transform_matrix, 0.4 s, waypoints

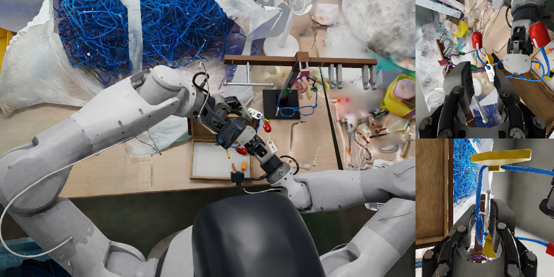R 405 -38 210, 68 69 24, -33 0 94, 17. L 389 -35 332, -3 -83 -55, -51 49 -71, 28. Camera 45 54 1144, 34 0 -94, 2 -100 0
right matrix: -0.651 -0.331 0.683 0.405 0.723 0.004 0.691 -0.038 -0.231 0.944 0.237 0.210; gripper: 0.017
left matrix: -0.862 -0.506 -0.029 0.389 -0.259 0.488 -0.833 -0.035 0.436 -0.711 -0.552 0.332; gripper: 0.028

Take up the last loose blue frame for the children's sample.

right matrix: -0.502 -0.091 0.860 0.427 0.858 0.070 0.509 -0.187 -0.107 0.993 0.043 0.191; gripper: 0.000
left matrix: -0.693 -0.720 0.026 0.386 -0.549 0.505 -0.666 0.099 0.467 -0.476 -0.745 0.271; gripper: 0.030
